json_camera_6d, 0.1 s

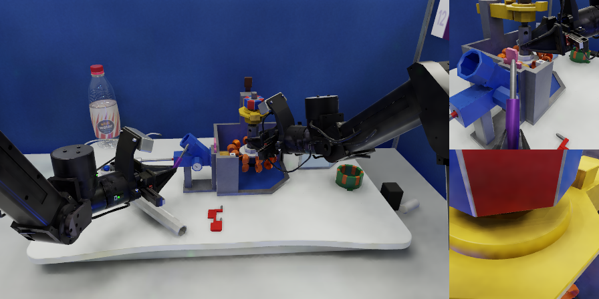R 66 -25 811, -76 -5 65, 62 -37 69, 24. L -107 42 688, 74 -25 63, 67 35 -65, 10. Camera 465, 0 -88 -48
{"right": {"position": [0.066, -0.025, 0.811], "rotation": [-0.207, -0.928, -0.308, 0.621, -0.368, 0.692], "gripper": 0.024}, "left": {"position": [-0.107, 0.042, 0.688], "rotation": [0.059, -0.903, -0.427, 0.672, 0.352, -0.652], "gripper": 0.010}}

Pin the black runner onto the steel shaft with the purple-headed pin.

{"right": {"position": [0.065, -0.027, 0.811], "rotation": [-0.206, -0.927, -0.315, 0.621, -0.372, 0.690], "gripper": 0.000}, "left": {"position": [-0.107, 0.042, 0.688], "rotation": [0.058, -0.903, -0.425, 0.671, 0.351, -0.653], "gripper": 0.000}}
